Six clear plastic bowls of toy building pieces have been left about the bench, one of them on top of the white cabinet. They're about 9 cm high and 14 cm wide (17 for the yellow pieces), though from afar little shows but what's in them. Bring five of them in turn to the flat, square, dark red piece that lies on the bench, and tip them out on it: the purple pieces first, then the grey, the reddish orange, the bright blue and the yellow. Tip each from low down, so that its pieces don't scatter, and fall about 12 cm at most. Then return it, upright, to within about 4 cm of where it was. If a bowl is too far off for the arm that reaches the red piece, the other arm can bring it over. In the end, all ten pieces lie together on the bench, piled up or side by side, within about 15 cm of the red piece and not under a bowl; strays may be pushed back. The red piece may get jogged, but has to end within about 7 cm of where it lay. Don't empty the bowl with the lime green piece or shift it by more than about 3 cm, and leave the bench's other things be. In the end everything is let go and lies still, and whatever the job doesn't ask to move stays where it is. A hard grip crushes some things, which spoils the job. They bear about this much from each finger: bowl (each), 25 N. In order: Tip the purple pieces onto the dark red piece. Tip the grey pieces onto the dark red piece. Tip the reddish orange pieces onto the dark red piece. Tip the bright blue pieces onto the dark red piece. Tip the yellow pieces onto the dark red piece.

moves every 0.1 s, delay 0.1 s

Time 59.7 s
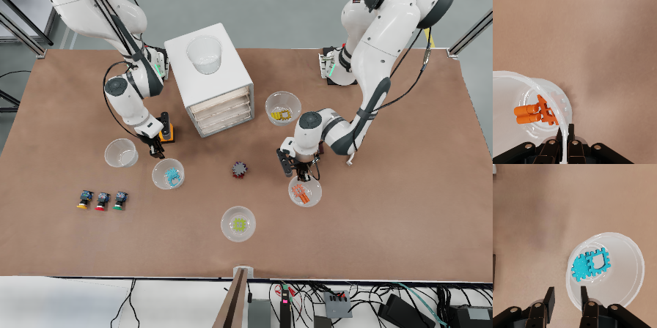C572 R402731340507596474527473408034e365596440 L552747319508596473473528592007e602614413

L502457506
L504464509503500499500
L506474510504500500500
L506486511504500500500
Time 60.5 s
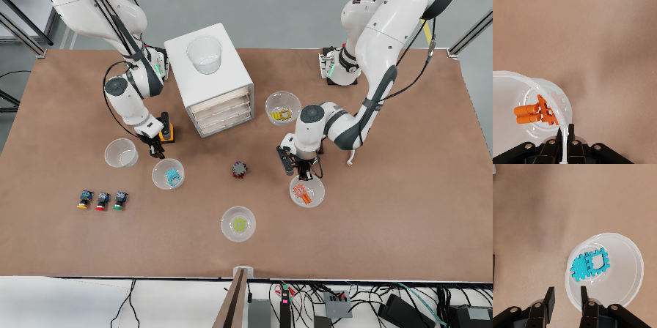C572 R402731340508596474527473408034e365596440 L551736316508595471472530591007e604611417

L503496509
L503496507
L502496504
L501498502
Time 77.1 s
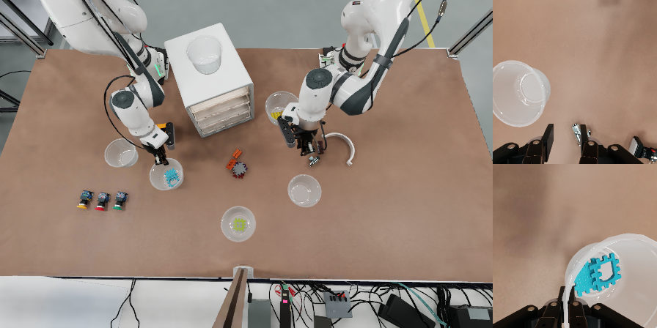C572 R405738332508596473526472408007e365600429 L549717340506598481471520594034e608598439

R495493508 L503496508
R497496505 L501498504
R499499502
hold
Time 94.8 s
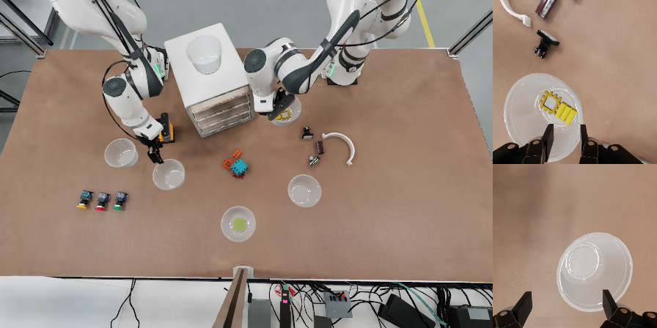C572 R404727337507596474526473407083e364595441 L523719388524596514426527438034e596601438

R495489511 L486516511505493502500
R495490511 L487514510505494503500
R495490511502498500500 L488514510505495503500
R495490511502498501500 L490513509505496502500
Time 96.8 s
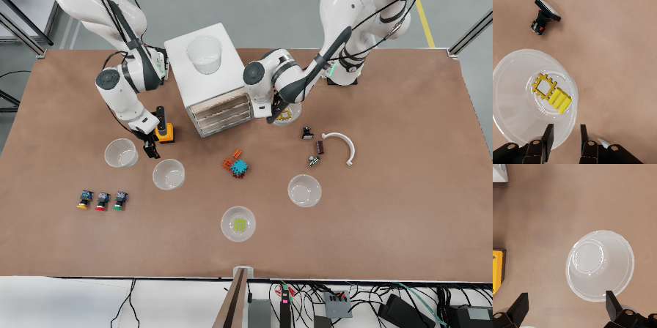C572 R402721340506597477528476407089e365593449 L518728392520596521434529430034e593604433

R501500498
R501500498
R501500498 L502500501
R501500498 L502500500
R501500498
R501500498
R501500498
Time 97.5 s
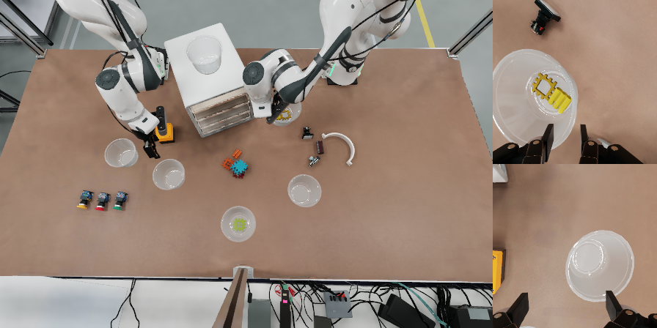C572 R402721340506597477528476407089e365593449 L518728392520596521434529431034e593604433

R501500498
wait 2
L504514498
L507529496
L508531496
L509539499
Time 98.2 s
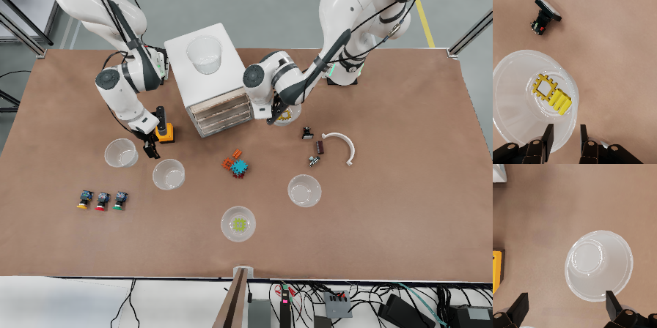C572 R402721340506597477528476407089e365593449 L519731392521595523435531431034e592605431

L510542502
L510538503496502501500
L510532503496502500500
L508521501495502500474
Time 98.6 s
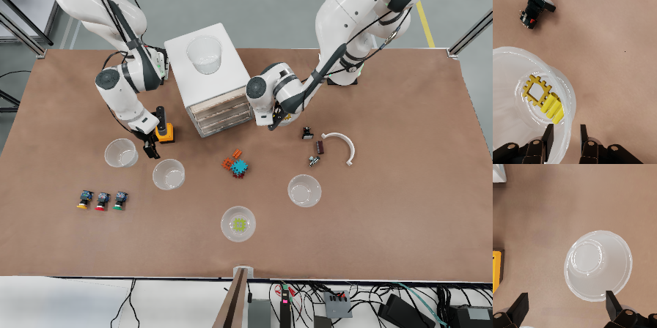C572 R402720340506597477528476407089e365593449 L520742393520595526435532431034e591608427

L506511498495502500474
L505505496495501500476
L505503496495501500492
L505503496495501500500
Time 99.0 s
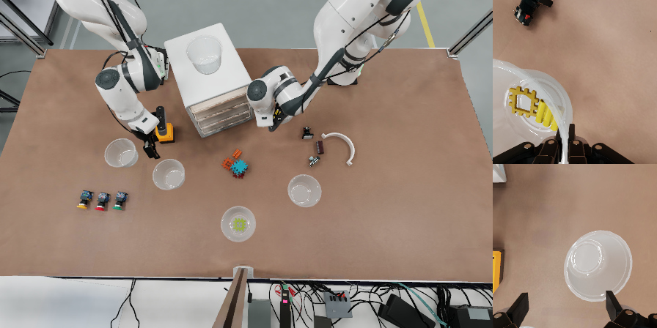C572 R402720340506597476528476407089e365593449 L521746394520595526435533431009e590609426

L504502496495501500500
L504498497496501500500
L504492499497500500500
L504482500
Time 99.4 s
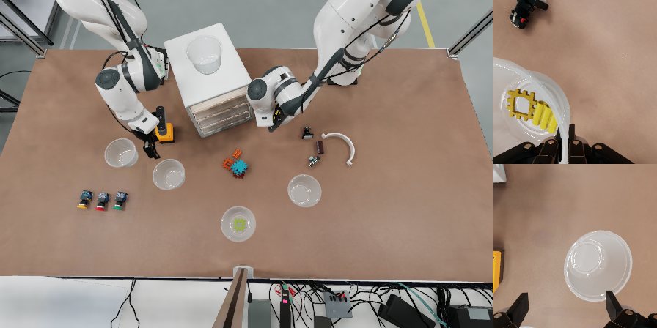C572 R402720340506597476528476407089e365593449 L521746393520595523434531431009e590609426

L504472500
L504461501
L506454504
L506461506
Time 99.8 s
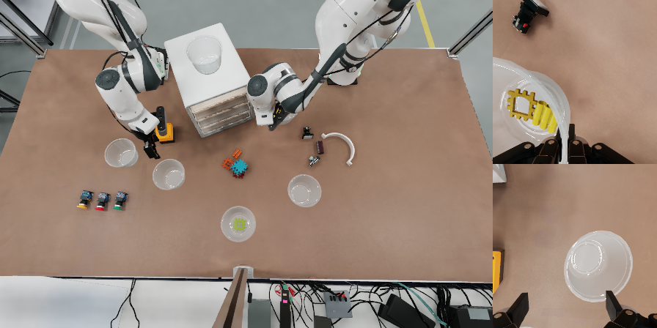C572 R402721340507597477528476407089e365593448 L521742392520596521433528431009e591607428

L505473507
L504484508503498500500
L504492509504498500500
L503495510504498500500
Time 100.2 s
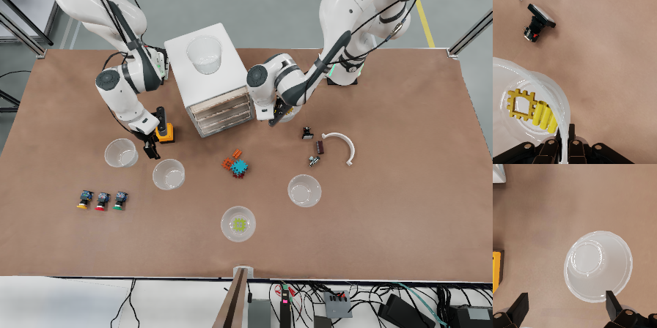C572 R402721340507597477528476407089e365594448 L521735391521596518433527431009e593604432

L502495510504498500500
L501494508503498501500
L501495505
L501495502
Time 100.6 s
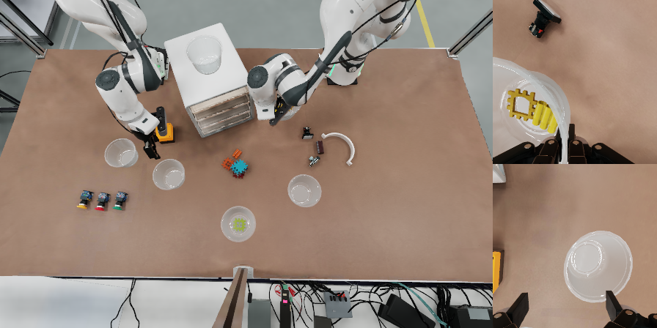C572 R402721340507597477528476407089e365594448 L522734393520596521435529430009e593604432

L502496501
L501498500
hold
hold
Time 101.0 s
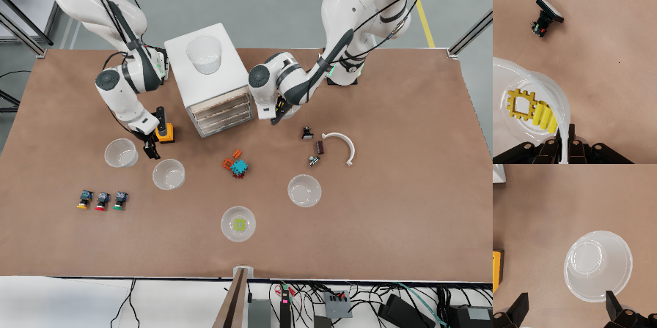C572 R402721340507597477528476407089e365594448 L522733393520596521435529430009e594604433

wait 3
L499487497
L499473494500501501500
L499451490500501502500
L499434486500501503500
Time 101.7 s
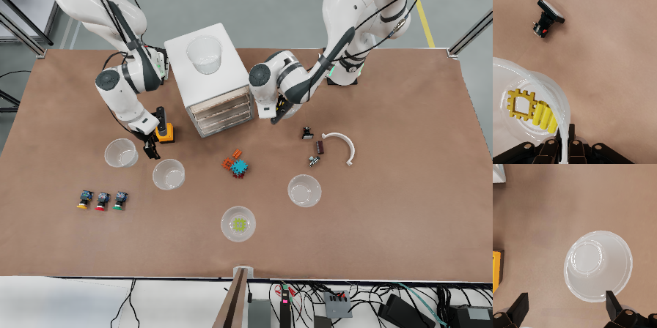C572 R402721340507597477528476407089e365594448 L522730393519596522434529431009e595603435

L498423482500501503500
L498419480499502504500
L496430468500503507500
L495442456500504511500
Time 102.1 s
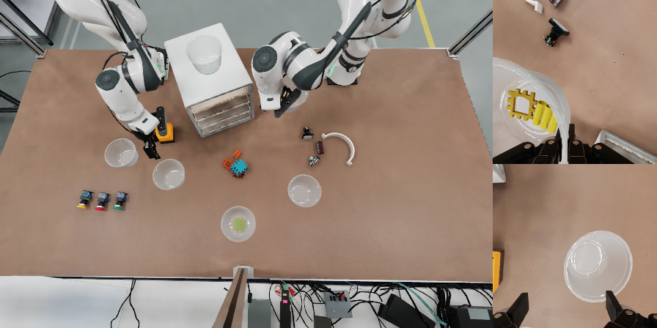C572 R402721340507597477528476407089e365594448 L523708389516596521432526432009e600598442

L493468448501504513500
L493488444501504513500
L491502444502504513500
L488509456502503510500
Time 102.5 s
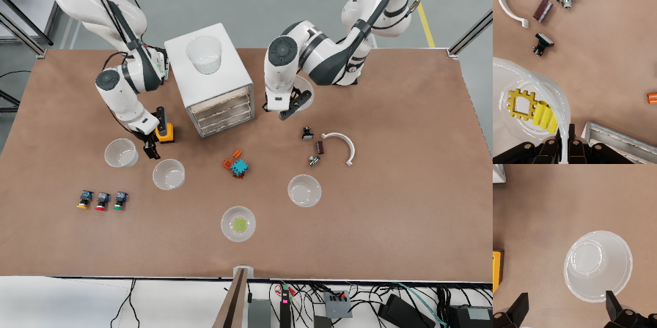C572 R402721340507597477528476407089e365594448 L523696376505598519425517436009e603597443

L482512456502503511500
L479512453501504513500
L477510446500504515500
L482509454500503512500
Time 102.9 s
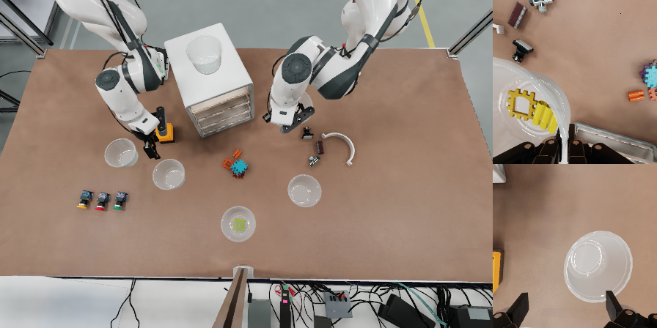C572 R402721340507597477528476407089e365594448 L521697365495598520421508439009e603599437

L481508453500503513500
L477508452500504515500
L474508449500504517500
L471509446499505518500
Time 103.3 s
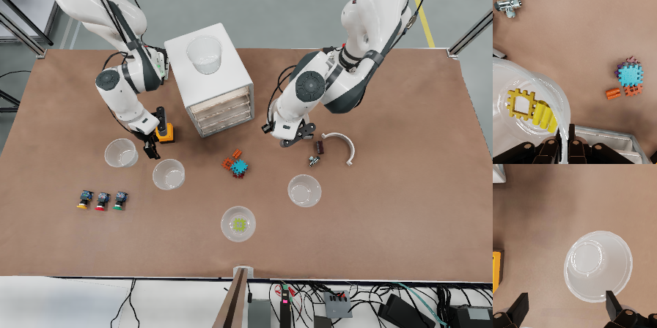C572 R402721340507597477528476407089e365594448 L518698354482596520418497443009e603602431

L469510445499505520500
L470510452499504518500
L465511454499504519500
L461510456498505520500
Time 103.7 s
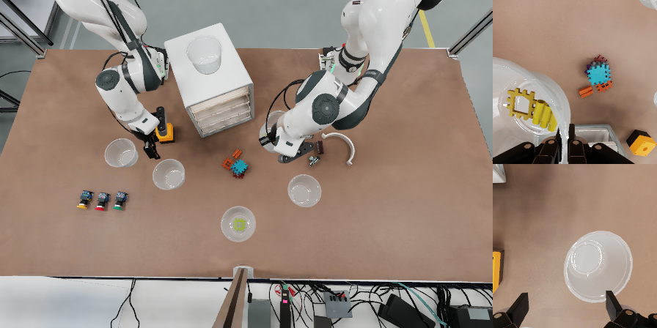C572 R402721340507597477528476407089e365594448 L512699342466592519417480448009e603607423

L464509462498504517500
L460510464498504519500
L456511465498504521500
L462510470498503518500
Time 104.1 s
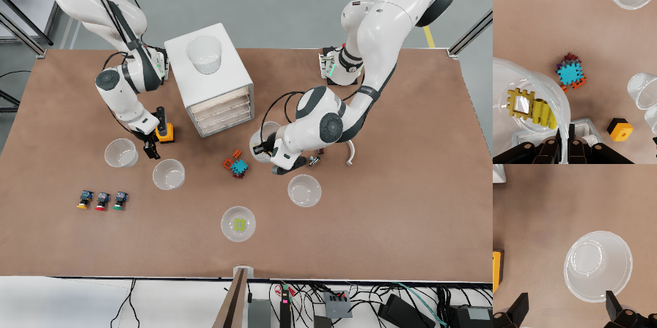C572 R402721340507597477528476407089e365594448 L503699333452585519419464454009e603612415

L459513473498502518500e493532470
L455513475497502520500
L458512478497502518500
L454514482497502518500
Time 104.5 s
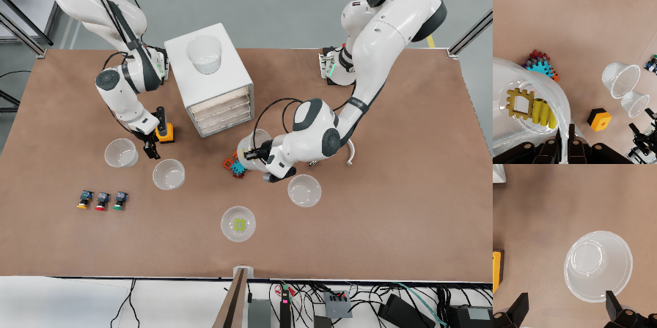C572 R402721340507597477528476407089e365594448 L492701328437576518425448459009e603618409

L451515484497501518500
L452514485497501518500
L451516488497501519500
L450517490498500519500
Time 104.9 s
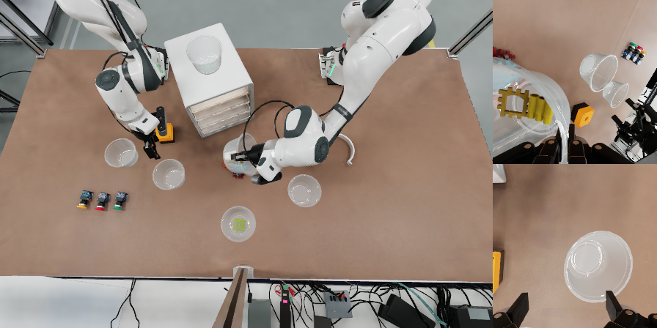C572 R402721340507597477528476407089e365594448 L481703327428567517432436464009e601624405

L450517491498500520500
L453517492498499522500
L457516493498499526500
L477512490500498526500
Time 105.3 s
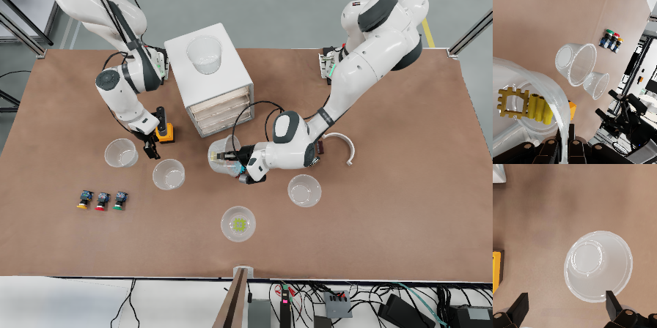C572 R402721340507597477528476407089e365594448 L466706329416551517446421470009e600633399

L495509487501498525500
L510505484503497522500
L516502484503497519500
L517502489503497516500
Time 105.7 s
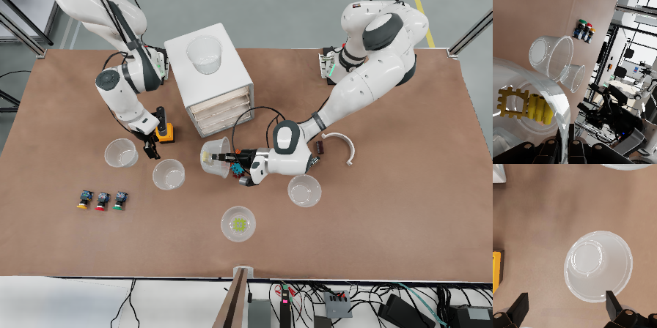C572 R402721340507597477528476407089e365594448 L463707328406531517465411472009e605643392

L516502495504498515500
L515503498504499514500
L516504499504500514500
L517505498504499515500
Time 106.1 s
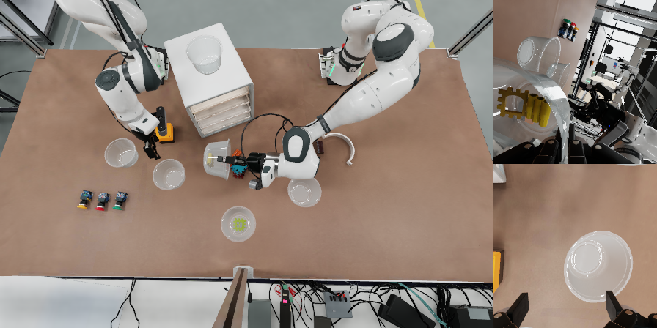C572 R402721340507597477528476407089e365594448 L468706327403518516478407471009e612649389

L517505497504499515500
L518505496504499515500
L518505496504499515500
L513505496504499512500
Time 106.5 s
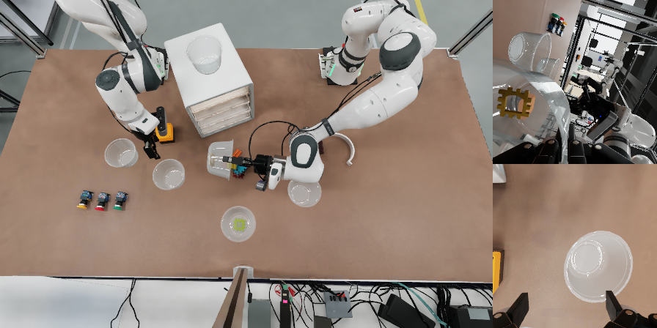C572 R402721340507597477528476407089e365594448 L473707327402507517489405471009e618654387

L511505497504499511500
L510505498504499511500
L509505497504498511500
L510505497504498511500
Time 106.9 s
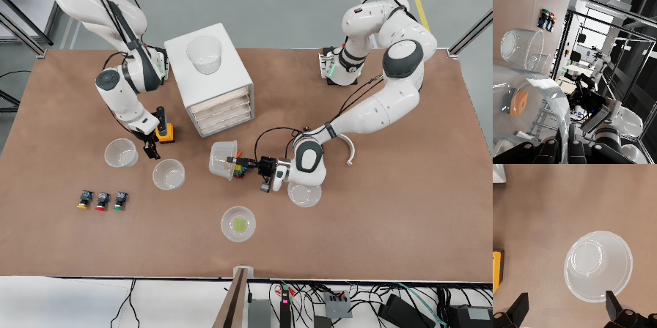C572 R402721340507597477528476407089e365594448 L476707327402498518497405470009e622659386

L511506496504498511500
L512506496504499511500
L511506496504498509500
L508506495504498507500
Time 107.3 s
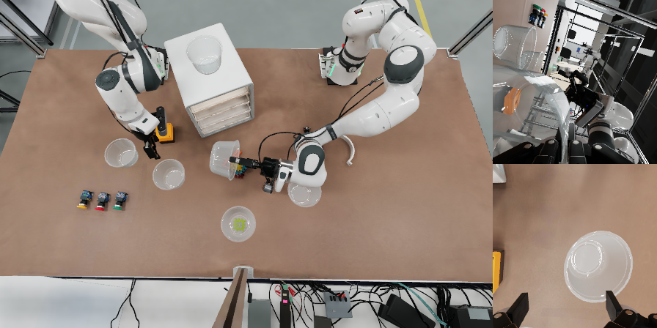C572 R402721340507597477528476407089e365594448 L479707327402490518504405469009e625663386

L504505495504498505500
L502504496503499504500
L501504496503499503500
L501505496503498503500
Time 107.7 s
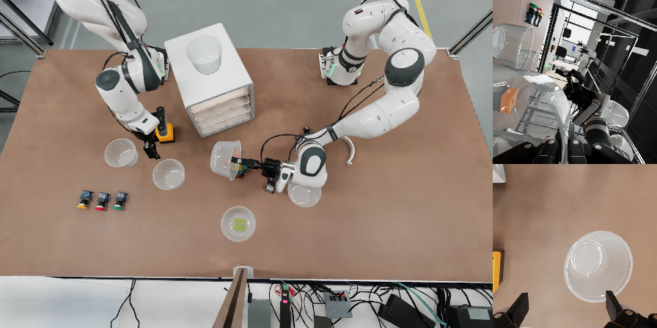C572 R402721340507597477528476407089e365594448 L480707327402487517507405469009e626665386

L501505496503498503500
L501504496502498502500
L501503496
L500501497
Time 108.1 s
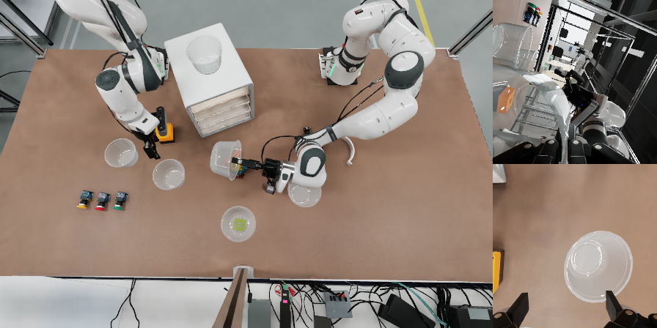C572 R402721340507597477528476407089e365594448 L480708326403484516510406467009e627667386

L499500498
hold
hold
L499502501
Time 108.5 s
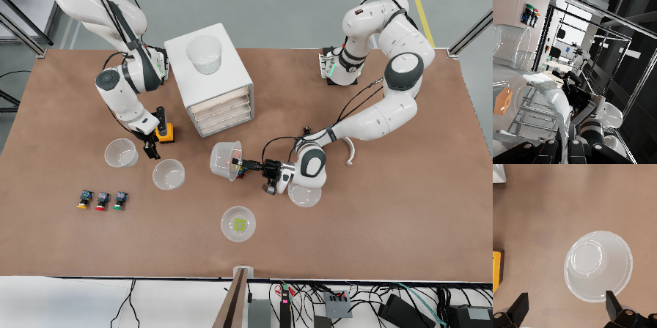C572 R402721340507597477528476407089e365594448 L480708325403483515511407466009e627668386

L499503501
L499502501
L499502501
L499501502
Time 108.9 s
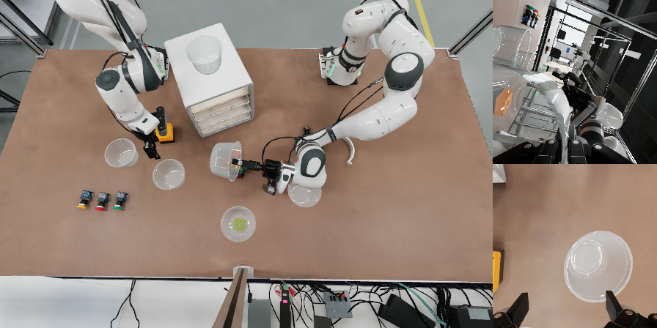C572 R402721340507597477528476407089e365594448 L480708325402483515511406466009e627668386

L499501502
L499501502
hold
hold
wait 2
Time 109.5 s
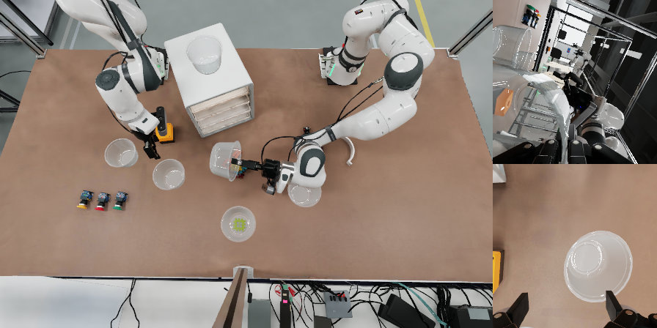C572 R402721340507597477528476407089e365594448 L480708325402484515510406466009e627668385

L501502501
L501502501
hold
hold
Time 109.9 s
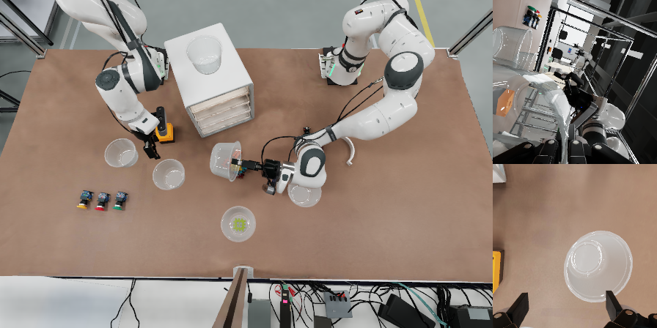C572 R402721340507597477528476407089e365594448 L480709325402485515510406467009e627667386

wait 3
L495489501501501496500
L489479500501501492500
L495469497502501484500
L504463495502502478500
L520465495503502474500
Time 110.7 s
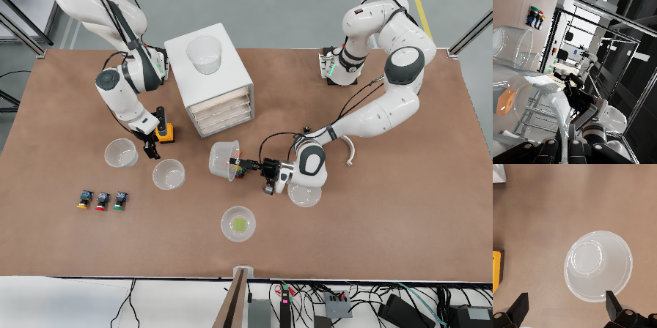C572 R402721340507597477528476407089e365594448 L478705325402489515505406466009e625664386

L535473496504502471500
L544483498504502469500
L548490501505501469500
L546493507506501470500
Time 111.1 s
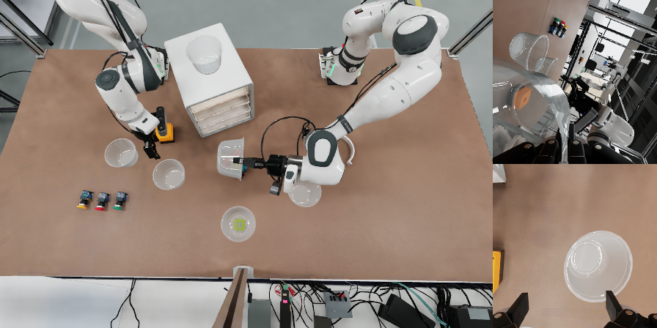C572 R402721340507597477528476407089e365594448 L483693321402512517482409463009e624643391

L543494511506501471500
L539497516506501471500
L536498518506500471500
L532500522506499471500
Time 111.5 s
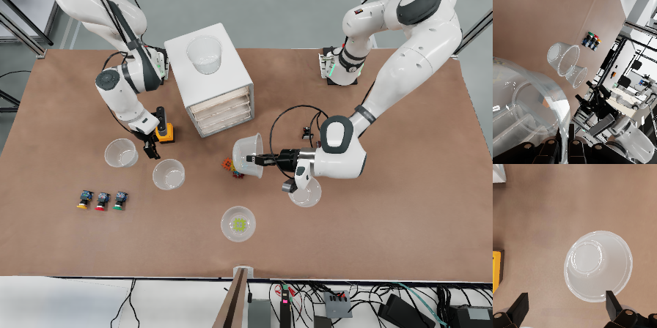C572 R402721340507597477528476407089e365594448 L496689321409539518458420458009e623626401

L529501524506498471500
L526503528506498471500
L526504530505498471500
L525506533505497471500
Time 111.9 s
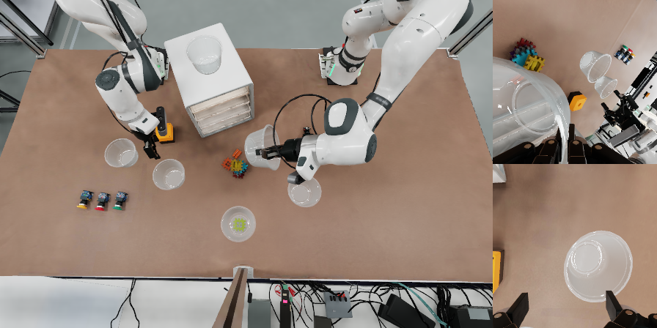C572 R402721340507597477528476407089e365594448 L505688328425563519437440452009e618614411

L524508536505497471500
L524509540504496471500
L523510543504496471500
L522511546503495471500
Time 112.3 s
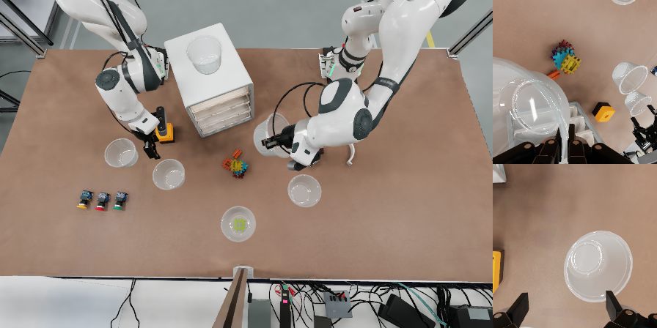C572 R402721340507597477528476407089e365594448 L510688338444580521425461447009e613607420

L522511548503495471500
L517509536502496479500
L516509536501497480500
L517510538501496479500
